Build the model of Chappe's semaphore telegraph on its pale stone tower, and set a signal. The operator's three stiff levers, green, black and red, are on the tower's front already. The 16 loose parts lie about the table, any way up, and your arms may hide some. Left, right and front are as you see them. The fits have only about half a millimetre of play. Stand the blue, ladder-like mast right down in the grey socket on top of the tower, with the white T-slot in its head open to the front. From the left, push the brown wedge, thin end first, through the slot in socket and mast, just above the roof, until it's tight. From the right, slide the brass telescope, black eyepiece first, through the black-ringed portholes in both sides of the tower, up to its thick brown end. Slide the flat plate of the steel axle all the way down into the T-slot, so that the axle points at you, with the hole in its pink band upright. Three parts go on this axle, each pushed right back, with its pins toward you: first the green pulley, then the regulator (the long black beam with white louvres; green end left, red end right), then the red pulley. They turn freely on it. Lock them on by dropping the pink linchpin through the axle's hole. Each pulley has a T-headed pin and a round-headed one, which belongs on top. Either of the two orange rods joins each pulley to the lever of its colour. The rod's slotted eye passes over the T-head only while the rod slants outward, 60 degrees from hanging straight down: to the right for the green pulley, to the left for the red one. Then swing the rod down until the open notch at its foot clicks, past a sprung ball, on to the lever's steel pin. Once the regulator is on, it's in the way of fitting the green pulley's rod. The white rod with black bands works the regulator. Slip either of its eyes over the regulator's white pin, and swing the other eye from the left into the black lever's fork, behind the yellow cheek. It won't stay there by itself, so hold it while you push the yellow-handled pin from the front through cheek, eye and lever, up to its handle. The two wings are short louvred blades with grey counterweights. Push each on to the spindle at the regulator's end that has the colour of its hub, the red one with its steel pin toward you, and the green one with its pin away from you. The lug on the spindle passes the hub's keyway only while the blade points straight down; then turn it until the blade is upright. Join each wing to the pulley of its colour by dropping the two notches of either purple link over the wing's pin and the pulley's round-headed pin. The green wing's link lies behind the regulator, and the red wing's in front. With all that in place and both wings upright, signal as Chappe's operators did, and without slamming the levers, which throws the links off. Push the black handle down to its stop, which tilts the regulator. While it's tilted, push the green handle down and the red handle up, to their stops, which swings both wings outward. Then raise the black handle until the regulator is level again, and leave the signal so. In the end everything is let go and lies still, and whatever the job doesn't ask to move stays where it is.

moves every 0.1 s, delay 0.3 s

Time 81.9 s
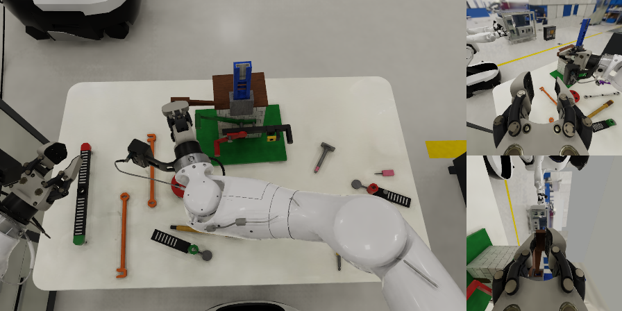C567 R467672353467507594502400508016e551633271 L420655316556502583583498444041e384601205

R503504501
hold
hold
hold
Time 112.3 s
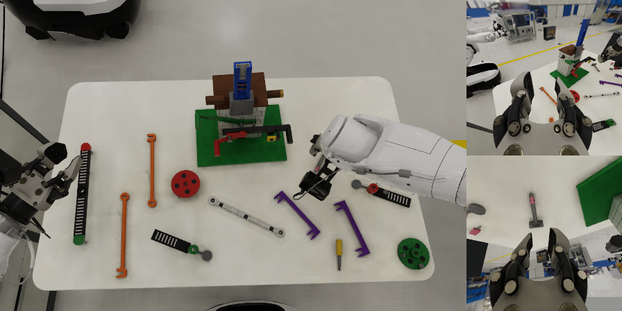C567 R560706340508595532414490550028e606611271 L420655316556502583583498444041e384601205

R503507500499499497500e484489505
R503507501498499497500e480486506
R506504503499498495500
R506505503499499495500
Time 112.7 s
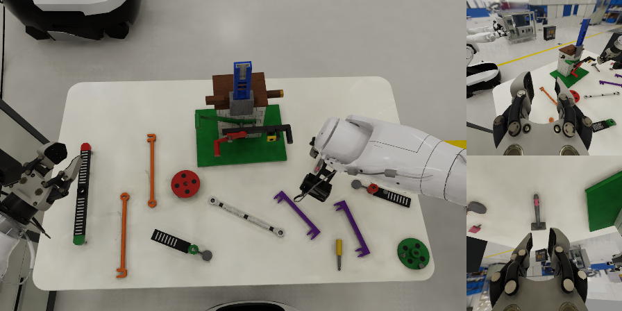C567 R561710340512595530413496548028e601609273 L420655316556502583583498444041e384601205

R503503501499500497500
R502502501e493496501
R503501501e495495501
R503499502
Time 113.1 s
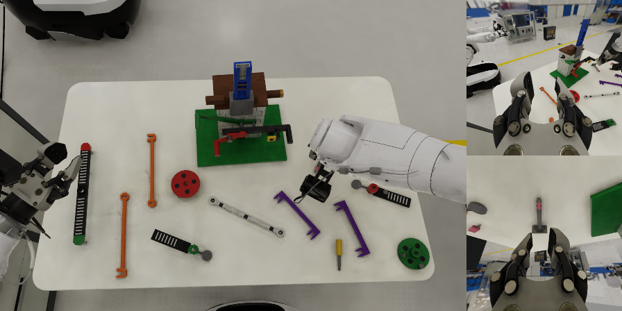C567 R562711340516595529411501546028e595607275 L420655316556502583583498444041e384601205

R503499502
R502499502
R502499502
hold
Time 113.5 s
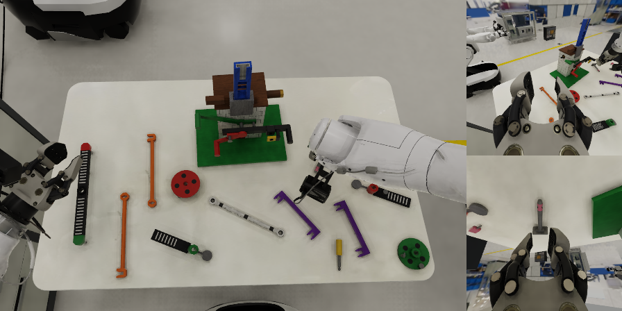C567 R562712340516595528412502547028e593606275 L420655316556502583583498444041e384601205

hold
hold
hold
hold
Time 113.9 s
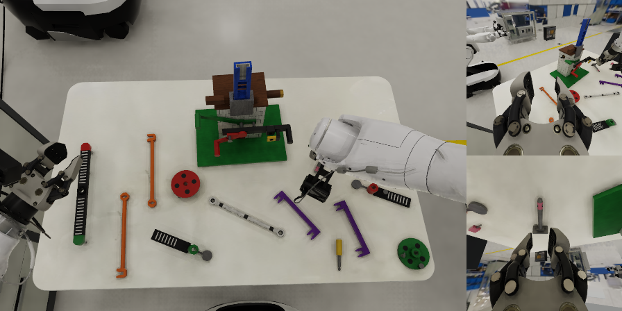C567 R562712341517595528412502547028e593606275 L420655316556502583583498444041e384601205

R501508501
R502517502
R502525500
R501526500
R501520500e488507503
R501515499e489503503
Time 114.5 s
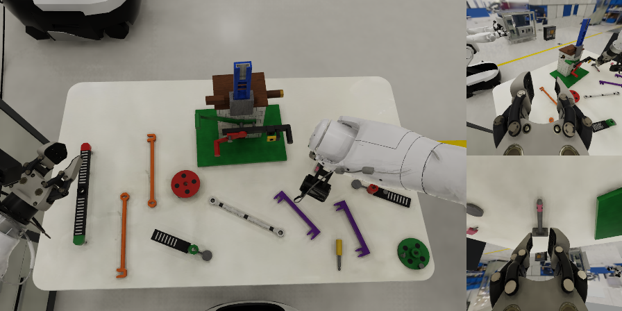C567 R563716342517594529412501547028e592608276 L420655316556502583583498444041e384601205

R502506500500499499472
R501503499500500500472
R499502499500500500484
R499502499500500500492
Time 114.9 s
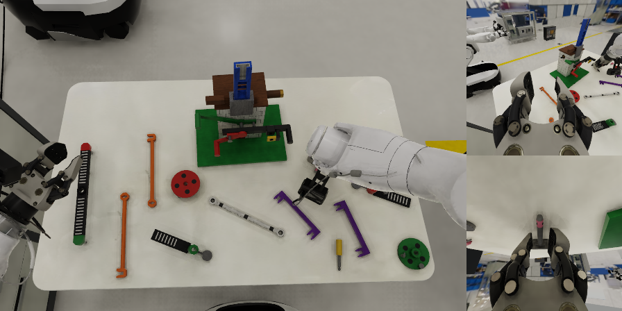C567 R563722342517594529412502547022e588612277 L420655316556502583583498444041e384601205

R499502498500500501492
R499502498500500501492
R500495498
R500488498
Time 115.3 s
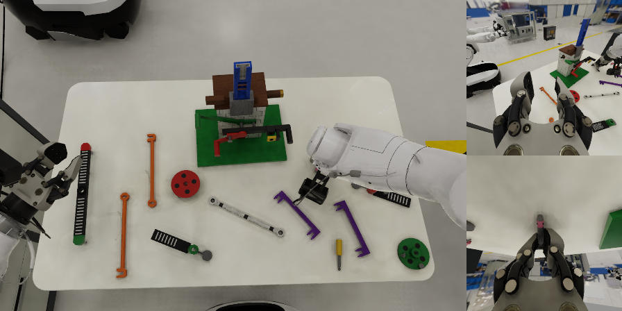C567 R563722342517594529411502547009e588612277 L420655316556502583583498444041e384601205

R500478500
R499473502
R499477502e497479498
R499483501e494482498
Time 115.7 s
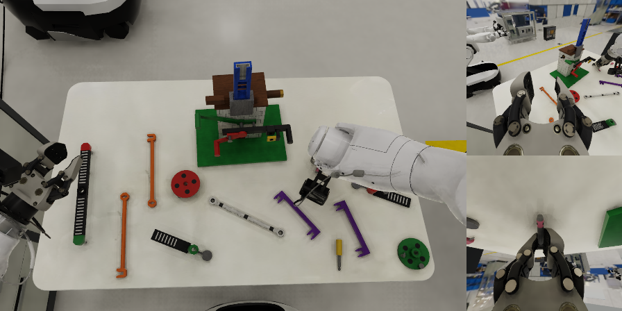C567 R563720341517594528411502546009e589609277 L420655316556502583583498444041e384601205

R501490501
R500496501
hold
hold
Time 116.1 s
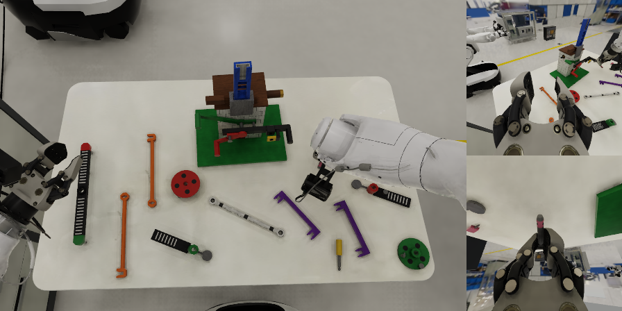C567 R563712342516594529412501547009e589603276 L420655316556502583583498444041e384601205

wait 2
R499496500501499503492
R499493499501498506492
R498486495502496511492
R494479491503495514492
R490472486503495516492
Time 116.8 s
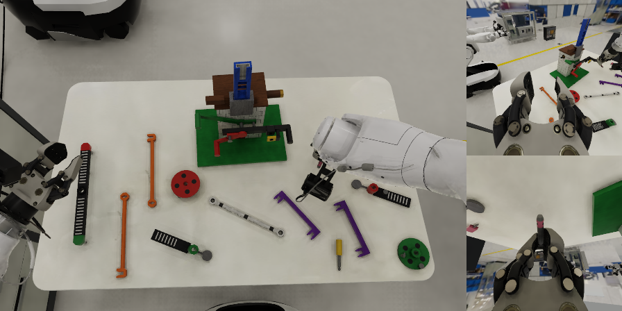C567 R562711341513595529411498546009e591601275 L420655316556502583583498444041e384601205

R485468484503495517492
R481464482503495517492
R478461482503494517492
R475458484503494517492
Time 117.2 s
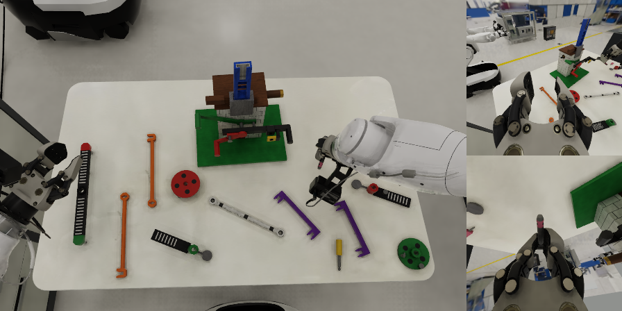C567 R559703337491594533410478539009e603594269 L420655316556502583583498444041e384601205

R473456486504495517492
R470454490504495517492
R469454493504494517492e521504483
R469453498504494517492e517507487
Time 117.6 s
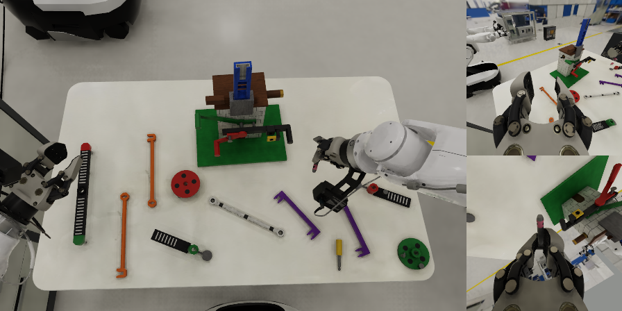C567 R550687330466587534416455531009e615589260 L420655316556502583583498444041e384601205

R468454501504495517492
R467455506503495517492
R468455510503494517492
R470458517504495517492
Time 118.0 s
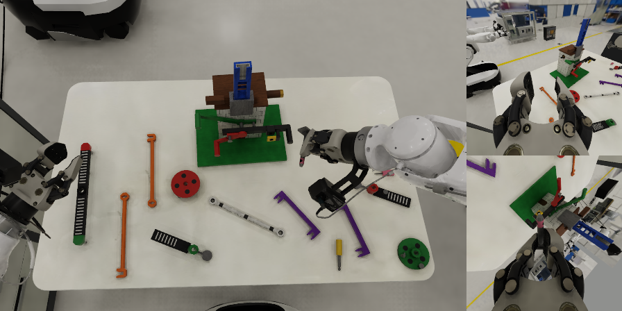C567 R538669327443574534428434522009e623590255 L420655316556502583583498444041e384601205

R470460519504495517492
R472464522503495517492e490515516
R474466526503495517492e487518519
R476472528503495518492
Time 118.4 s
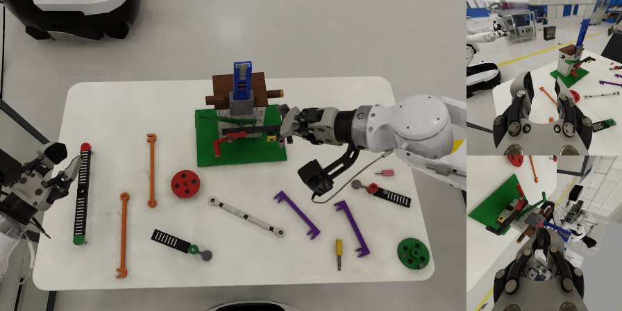C567 R524651331423556531445417513009e622591256 L420655316556502583583498444041e384601205

R478476528503495517492
R485486523503496514492
R490491517502497511492
R494496512501498508492
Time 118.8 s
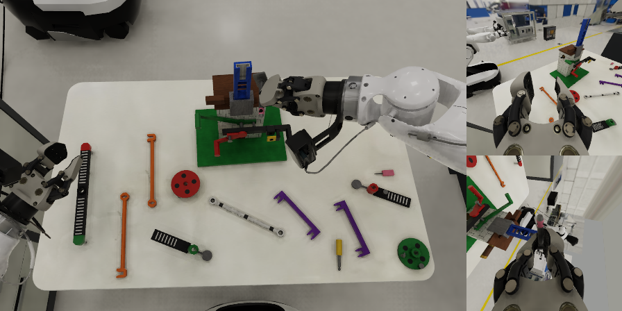C567 R513638341409533525467406506009e616597263 L420655316556502583583498444041e384601205

R495495510501499507492
R497497508501499505492
R497499507501498506492
R497500507501498508492
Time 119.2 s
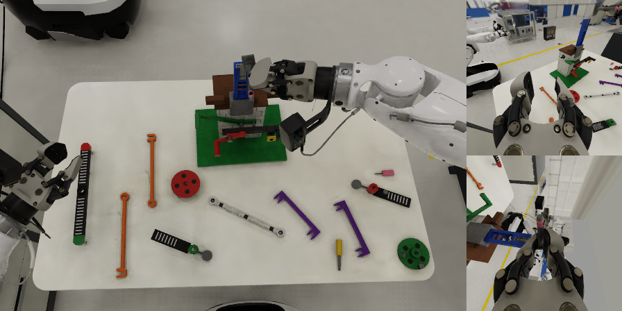C567 R508635347404519521481402502009e610603268 L420655316556502583583498444041e384601205

R497502508501498509492
R499502506501499506492
R500503504501499504492
R500502502501499505492
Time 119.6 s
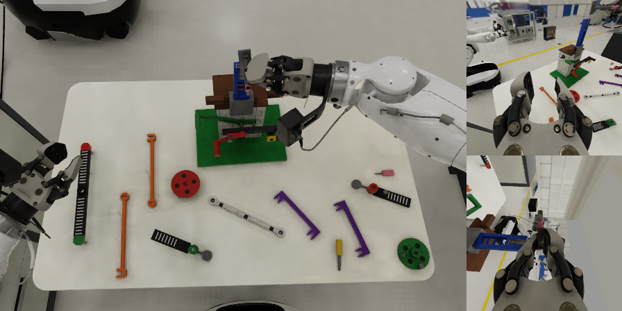C567 R506635349402509518491400500009e607608271 L420655316556502583583498444041e384601205

R500502502500499504492
hold
R501499502
hold
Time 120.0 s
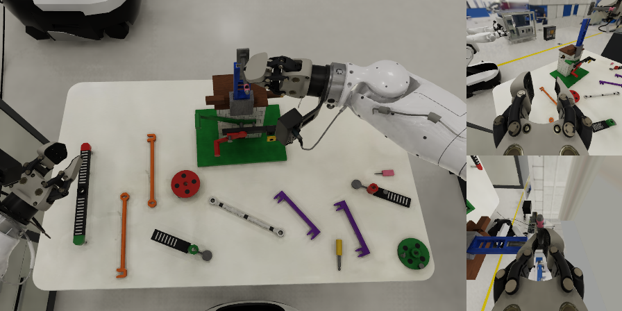C567 R505636350401502516498400499009e604612272 L420655316556502583583498444041e384601205

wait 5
R500501501498500499492
R500502502496501499492
R500504501
R500506500
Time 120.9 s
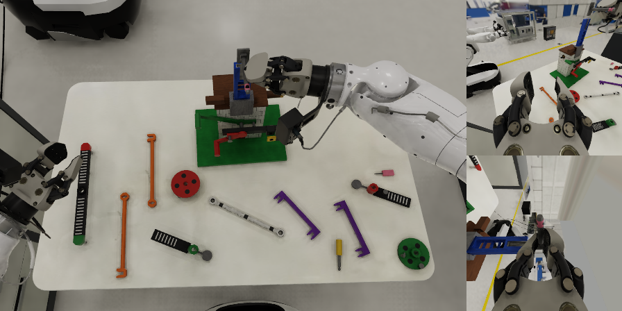C567 R506636350401501516499400500009e604613272 L420655316556502583583498444041e384601205

R500507500
R500508500
R500507500
R500508500
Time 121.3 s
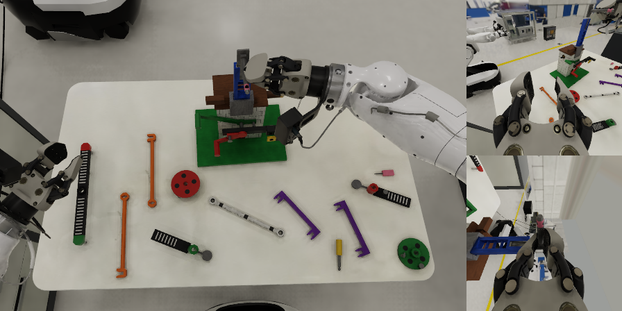C567 R506637351401502517498400502009e604613272 L420655316556502583583498444041e384601205

R500508500
R500508500
R500507500
R500507500
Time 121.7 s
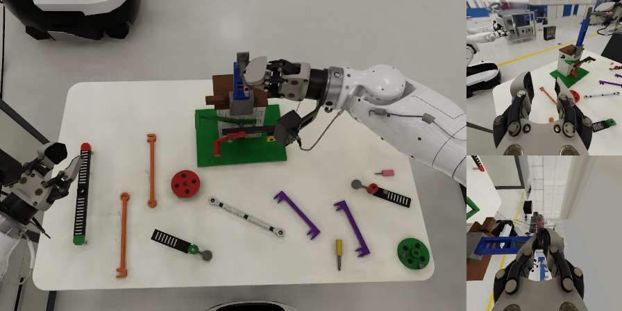C567 R506639351401502517499400502009e603614273 L420655316556502583583498444041e384601205

R500507499
R500506499
R500506499
R500507499
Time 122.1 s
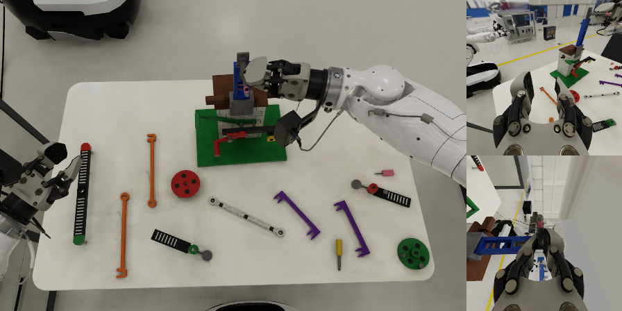C567 R506639351401501517499400502009e603615273 L420655316556502583583498444041e384601205

R500506499
R500506499
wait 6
R500503500
R500507500
R500511500
R500513500
R500514500
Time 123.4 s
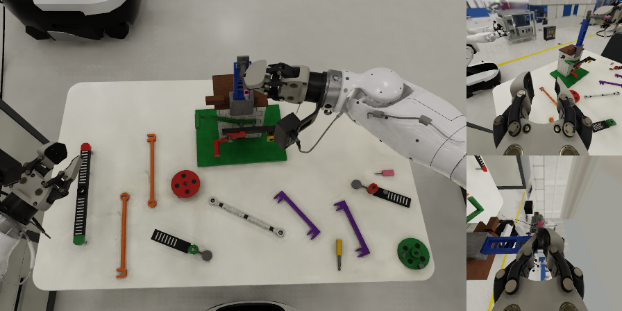C567 R506642351401502517498400503009e603615273 L420655316556502583583498444041e384601205

R500515500
R500515499
R501515499
R501514499
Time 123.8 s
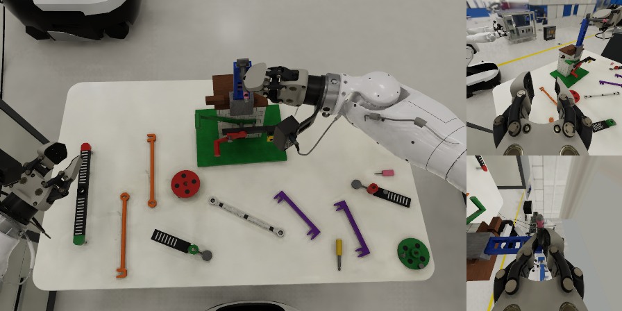C567 R505644351401501517499400502009e602617273 L420655316556502583583498444041e384601205

R501514499499499498492
R501515498499499497492
R501515498498500497492
R501513498498500498492
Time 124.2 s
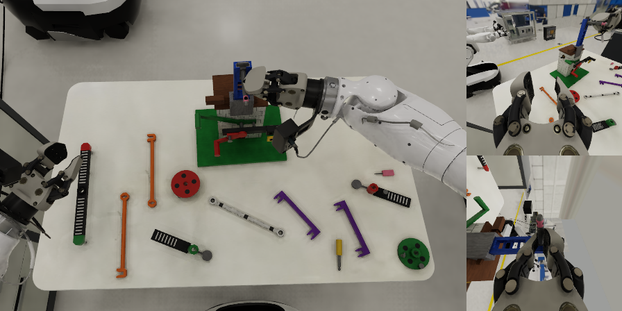C567 R505647351401501517499400502009e602618273 L420655316556502583583498444041e384601205

R501510498
R501510498
R501509498
R501509498
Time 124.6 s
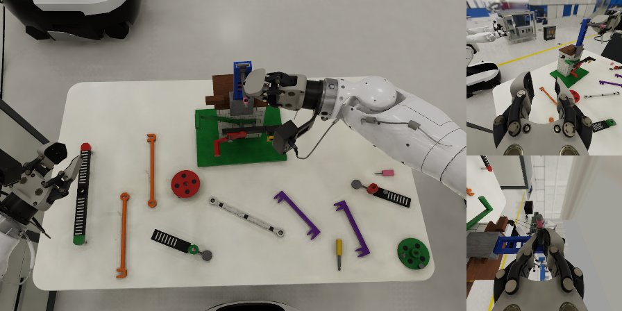C567 R506648351401502517498400502009e601619273 L420655316556502583583498444041e384601205

R501508498
R501508498
R500507499
R500507499
R500506499
R500506499
R501507499
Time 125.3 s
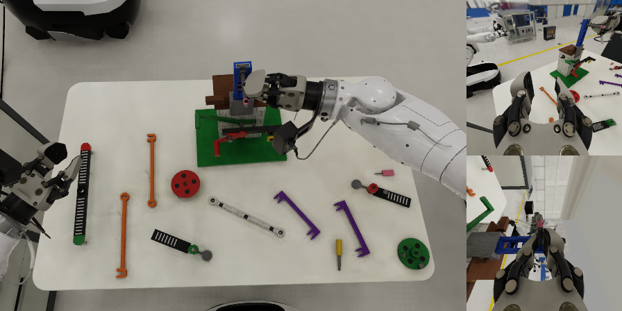C567 R506649350401503517498400502009e601619273 L420655316556502583583498444041e384601205

R501507499
R500506499
R500506499
R500506499
R500506499
R500502500
R500498501500500500492
R500498500501500500518
R500499500501500500518
R500498501500500501514
R500495502
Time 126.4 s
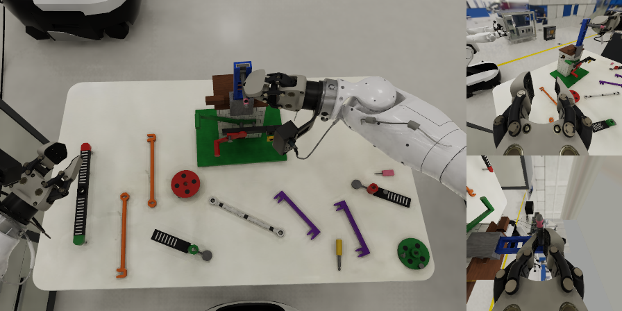C567 R506649350401503516497400503010e601619273 L420655316556502583583498444041e384601205

R500495502
R500494502
R500495502
R507496500
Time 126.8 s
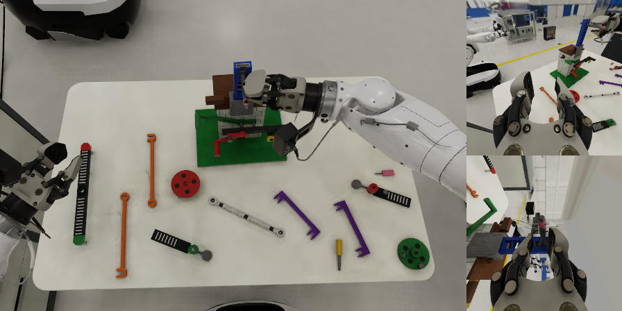C567 R506650350401503516497400503025e601619273 L420655316556502583583498444041e384601205

R513497499
R522499496
R526500493
R524501493497503496500
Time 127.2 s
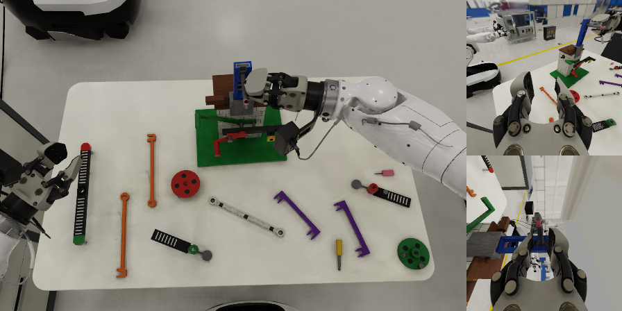C567 R507649350401502516498400503025e603619273 L420655316556502583583498444041e384601205

R518501493494506492500
R518500487493508489500
R522502482491509488500
R525504476491509489500
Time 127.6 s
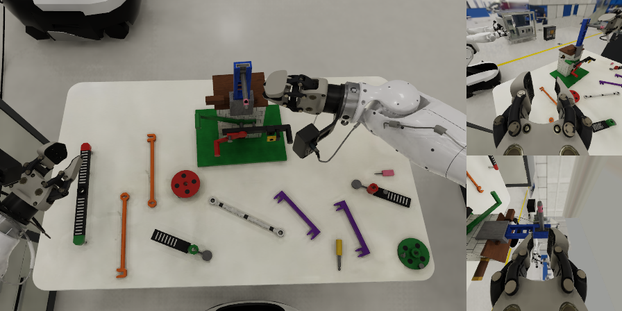C567 R517649349402507520494400506025e611616269 L420655316556502583583498444041e384601205

R525505474492509489500e533488468
R517504480494506492500e523495477
R516501481495505494500
R521505477494506493500
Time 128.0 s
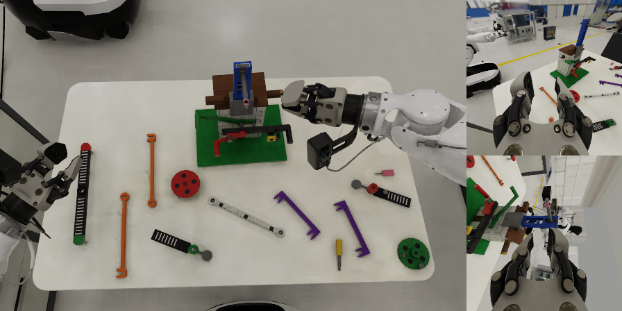C567 R527651342409527531479404520025e623607260 L420655316556502583583498444041e384601205

R524506477494506492500
R523507476494506492500
R524508475494506493500
R525510474494506493500
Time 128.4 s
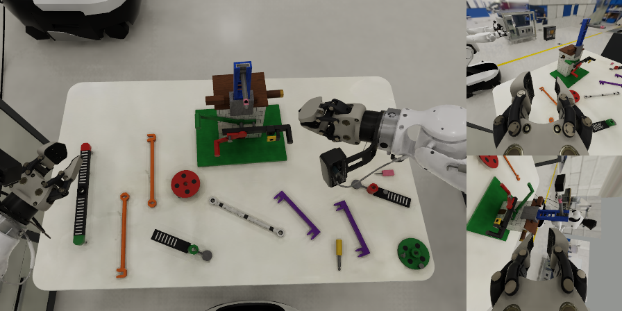C567 R536653334416540537470409531025e632605249 L420655316556502583583498444041e384601205

R514506484497504495500
R514505485497504496500
R521510479495505494500
R526512476494506493500
